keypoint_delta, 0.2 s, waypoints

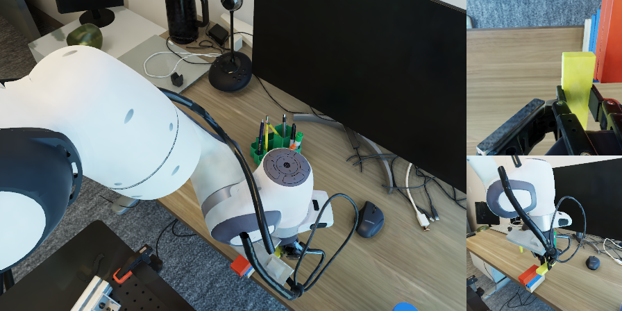R 98 776 366, 6 99 11, -76 -2 65, 29. Camera 887, 0 78 63, 100 0 0

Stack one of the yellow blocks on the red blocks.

R456488487491499511518501488
